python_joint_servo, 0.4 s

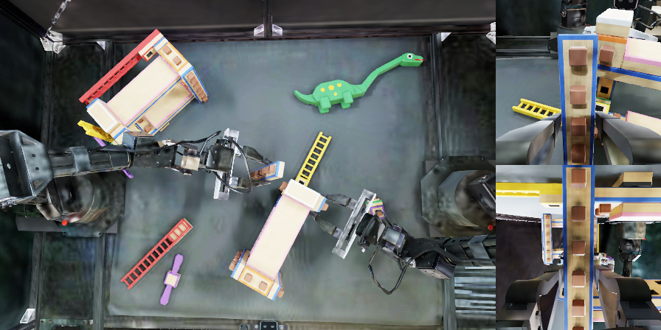R joints 31 9 60 65 -71 -18, -14 -101 113, 46 87 -18, -88 47 0, 31. L joints 19 10 47 39 -47 -24, 54 6 122, -16 -95 -27, -99 15 5, 31. Camera -6 5 862, 10 6 -99, 0 -100 -6
right.servo_j([0.544, 0.165, 1.047, 1.126, -1.238, -0.318])
right.gripper.move(0.031)
left.servo_j([0.337, 0.172, 0.822, 0.682, -0.816, -0.427])
left.gripper.move(0.031)

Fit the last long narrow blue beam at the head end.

right.servo_j([0.541, 0.164, 1.046, 1.129, -1.223, -0.319])
right.gripper.move(0.000)
left.servo_j([0.344, 0.177, 0.830, 0.744, -0.864, -0.388])
left.gripper.move(0.000)
